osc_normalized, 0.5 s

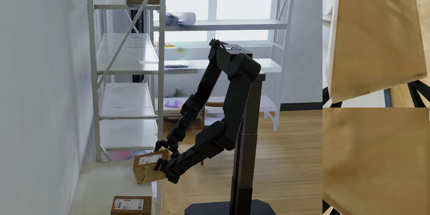R 380 35 85, 61 36 -71, 77 -6 63, 89. L 391 190 79, 41 -67 -62, -79 9 -61, 92. Camera 554 1788 1030, -9 -93 -34, -100 10 0

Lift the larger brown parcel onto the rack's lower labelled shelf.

[-0.649, -0.376, 0.020, -0.004, 0.005, 0.080, -0.78, -0.684, -0.370, 0.026, -0.051, 0.000, 0.048, -0.84]
